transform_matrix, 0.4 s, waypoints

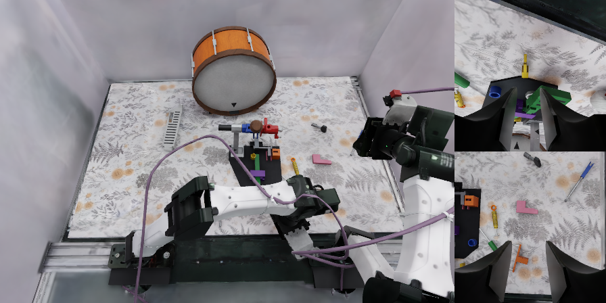R 250 -344 252, 77 5 -63, 0 -100 -9, 39. L 113 -117 74, 3 1 -100, -37 93 0, 28. Camera -126 23 853, 51 2 -86, 0 -100 -2
right matrix: 0.635 -0.004 0.772 0.250 -0.069 -0.996 0.051 -0.344 0.769 -0.085 -0.633 0.252; gripper: 0.039
left matrix: -0.928 -0.373 0.028 0.113 -0.373 0.928 0.008 -0.117 -0.029 -0.003 -1.000 0.074; gripper: 0.028

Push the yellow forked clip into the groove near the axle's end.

right matrix: 0.575 0.005 0.818 0.256 -0.001 -1.000 0.007 -0.354 0.818 -0.005 -0.575 0.264; gripper: 0.040
left matrix: -0.937 -0.343 0.067 0.118 -0.341 0.939 0.034 -0.117 -0.075 0.008 -0.997 0.065
